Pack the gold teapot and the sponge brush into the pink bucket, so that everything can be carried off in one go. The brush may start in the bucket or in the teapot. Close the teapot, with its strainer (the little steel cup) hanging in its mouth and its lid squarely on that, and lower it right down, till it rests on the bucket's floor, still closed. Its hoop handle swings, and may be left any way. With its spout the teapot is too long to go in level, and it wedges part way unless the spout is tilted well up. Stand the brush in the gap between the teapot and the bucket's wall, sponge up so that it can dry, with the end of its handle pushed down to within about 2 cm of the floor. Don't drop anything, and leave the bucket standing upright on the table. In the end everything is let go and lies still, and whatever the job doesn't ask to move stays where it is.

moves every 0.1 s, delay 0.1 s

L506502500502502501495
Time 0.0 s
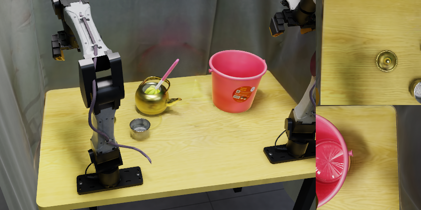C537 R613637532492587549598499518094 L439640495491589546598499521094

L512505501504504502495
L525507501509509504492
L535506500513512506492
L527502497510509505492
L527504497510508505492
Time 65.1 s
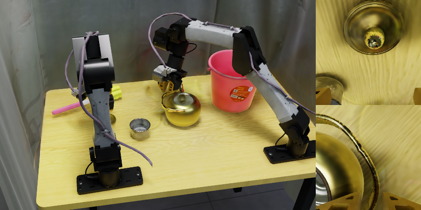C537 R509688515473591469417494555017 L459692501520598507486496599072

R515444511507516505500 L521498482498503507513
R518446511507517504500 L525499478497505508513
R522444512507520504500 L533498474497507509506
R518447511507516505500 L521498480498503507500
R519445510508517505500 L520501480498503508509
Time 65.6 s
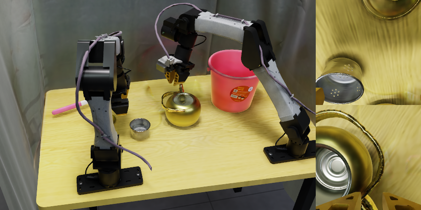C537 R514680518471592475428496569017 L473690495514599505498495600085

R522445509508518505500 L523504477497504509509
R526445510508520504500 L529504473496506510505
R531439512509524505500 L522506477497505509500
R536438512509527504500 L515509482498503509500
R529445509508521505500 L506508487499501507500
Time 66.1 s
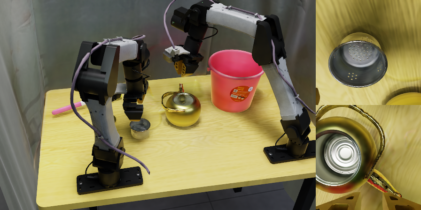C537 R522672520470594484444496582017 L485691488506600501510498600093

R531447508508522504500 L500506492500499506500
R537449507508524503500 L496504495500498504500
R532454506508521503500 L496503496500499503500
R536451506509522504500 L496502496
R540451505509524504500 L496502496
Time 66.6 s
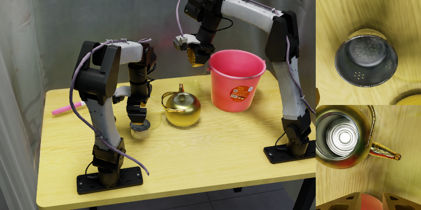C537 R532663523469595495465493594017 L486692486503600500510499599093

R535456505509520504500 L497501497
R539456506510522504500 L499501499
R543459505510524503500
R538462505509521503500
R541461506510522504500
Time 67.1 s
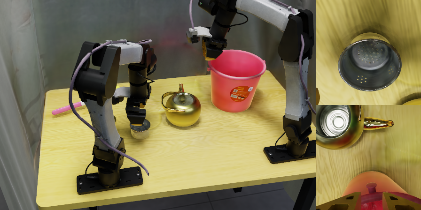C537 R544657525472596506488490599017 L486693485501600500510500600093

R545463505510523504500
R541465504510520503500
R538464504511519504500
R534467503511517503500
R534469503510517503500
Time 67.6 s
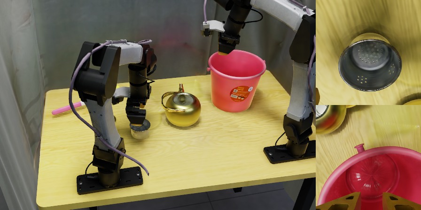C537 R557654528475596515510487599017 L486693485500600500510500600093

R531469503510515503500
R526470501510512504500
R523471500510510504500
R520471499510509504500
R519471500510509504500
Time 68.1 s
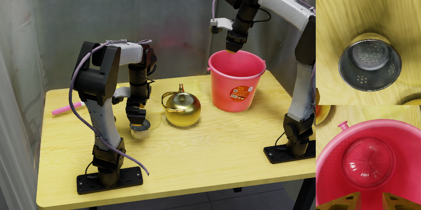C537 R564652529479596520523485596017 L486693485500600500510500600093

R519471500510509504500
R519471500510509503500
R519470500510509503500
R517471499510507504500
R515471498509506504500
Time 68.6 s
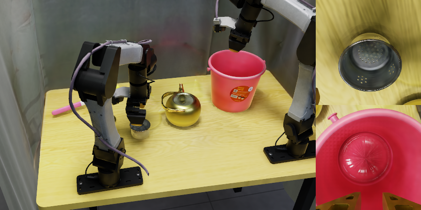C537 R567652530481596523529483594017 L486693485500600500510500600093

R512472497509504504500
R511472497509504504500
R511472497509504504500
R510472497509504504500
R509475497508503503500
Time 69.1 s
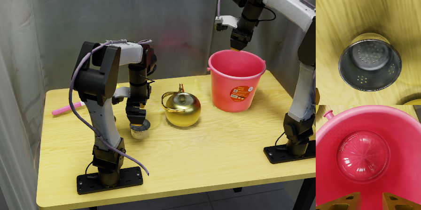C537 R569650530481595525531482593017 L486693485500600500510500600093

R506481498506502503500
R502488500504501502500
R500494501
R499497501
hold
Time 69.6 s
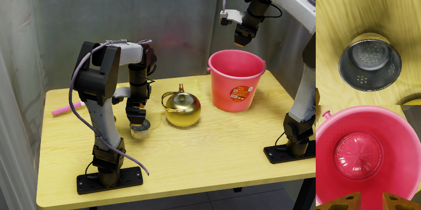C537 R571645530479593531534477591017 L486693485500600500510500600093

hold
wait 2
L500506499
L500513498
L500522497
L500527498
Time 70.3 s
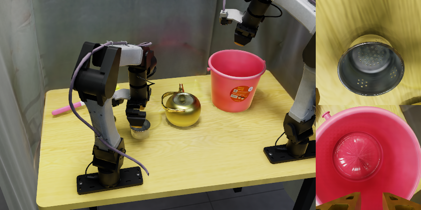C537 R571645530479593531534477591017 L486695485501600501510499599093

L500525498
L499523498
L499517498
L500513498
L500508499
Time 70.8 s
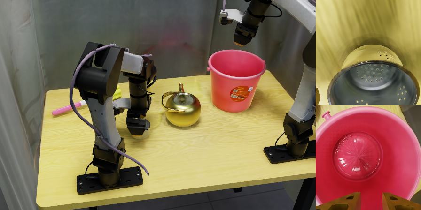C537 R571645530479593531534477591017 L486704484501600502510498599093

L500506500
L500504500
L500504500
L500504500498499501495
L500504500498499501495
L500502500499499500492
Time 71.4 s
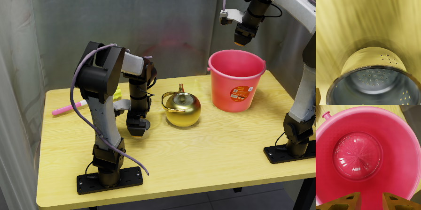C537 R571645530479593531534477591017 L485705484500600500510500599090

L501500501500500500492
L501499501501500500492
L501499501501500500492
L500499501500500500492
L500499501500500500492
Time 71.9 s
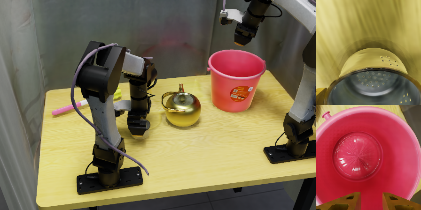C537 R571645530479593531534477591017 L486706484500600500510500600075

L500499501500500500492
L500499501500500500492
L500499501500500500495
L500499501500500500495
L500495502501500500506
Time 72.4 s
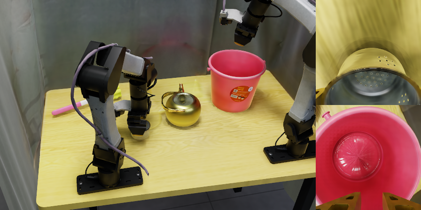C537 R571645530479593531534477591017 L486706484500600500510500600072

L500490502
L501479504500503500500
L503467506500505500500
L508455516502509499500
L512448521502513499500
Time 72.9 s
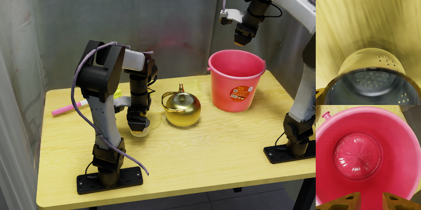C537 R571645530479593531534477591017 L485700483499600496511504599072

L519444528501517499500
L524445531500519499500
L529458531500519499500
L531469528500517499500
L532476525499516500500
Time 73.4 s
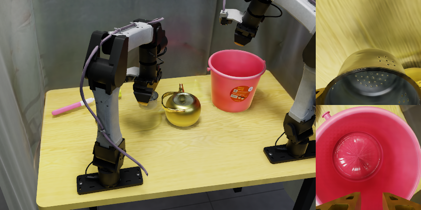C537 R571645530479593531534477591017 L494679494498600495529505596072

L521485516499511500500
L524490516501512499500
L529491515500513499500
L537492519501515499500
L526495513500511499500
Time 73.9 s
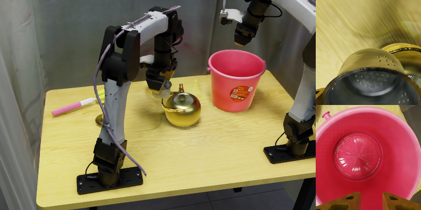C537 R571645530479593531534477591017 L506674502497600494543506590072

L524499508501511499500
L523500506502512498500
L526501505503513498500
L523502505503511498500
L519501506503509498500
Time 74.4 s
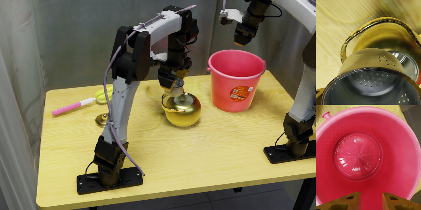C537 R571645530479593531534477591017 L516675505498600495554505584072

L514500506502507498500
L512500506502507498500
L512500505503507498500
L512501504503507498500
L512501503502506498500
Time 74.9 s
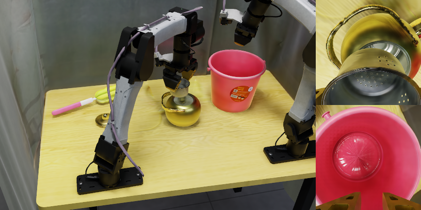C537 R571645530479593531534477591017 L521676506499600497560503580072

L511502503502506499500
L510502503502505499500
L508500503502505499500
L505499503502504499500
L504498504501503499500
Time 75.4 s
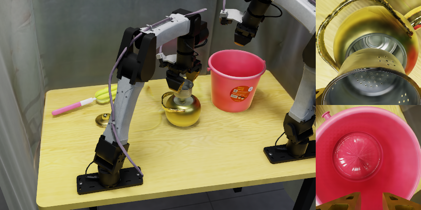C537 R571645530479593531534477591017 L523677505500600498563502578072

L503499504501503499500
L503499503501503499500
L502498503
L502498502
L502499502
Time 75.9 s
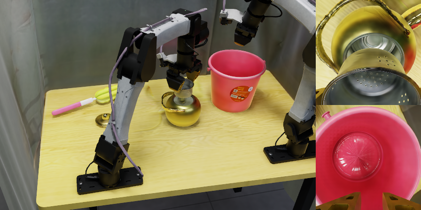C537 R571645530479593531534477591017 L524677506500600499564501577073

hold
hold
hold
hold
L502505499
L503510498
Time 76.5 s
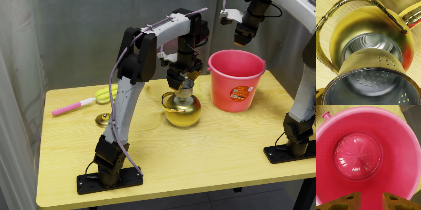C537 R571645530479593531534477591017 L524677507501600499565500576073

L501519496
L498528492497499502500
L495528491497499503500
L495524491497499502500
L494519491498499502500
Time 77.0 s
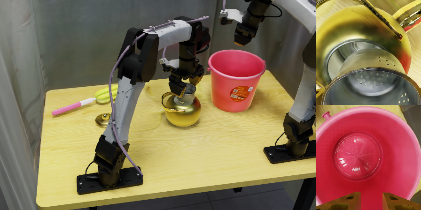C537 R571645530479593531534477591017 L526684508502600502566497575073

L494522491497498503500
L494523490496498504500
L494525490495498504500
L493524490494499505500
L492524489494499505500
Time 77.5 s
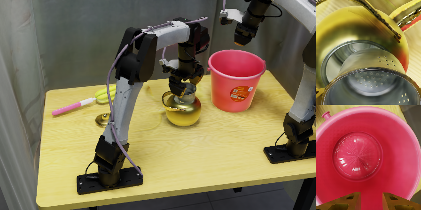C537 R571645530479593531534477591017 L527684509505600505566493575073

L493524489494499505500
L493524489494498505500
L493524489493498505520
L492524489493498505520
L493520490494499505511
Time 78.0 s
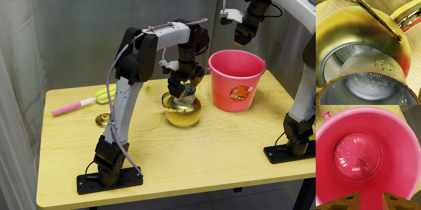C537 R571645530479593531534477591017 L526687508503600503566496575086

L497507494498499502500
L499499498
L499498498
L499490498
L499483498
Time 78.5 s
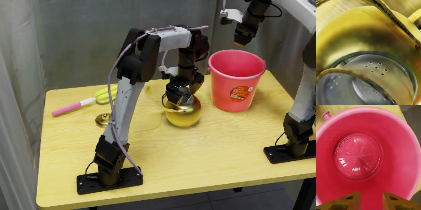C537 R571645530479593531534477591017 L525690506500600499566501576092

L497472500501503499500
L493461502501506498500
L482465508503510496500
L470474512504514495500
L458480511503515496500
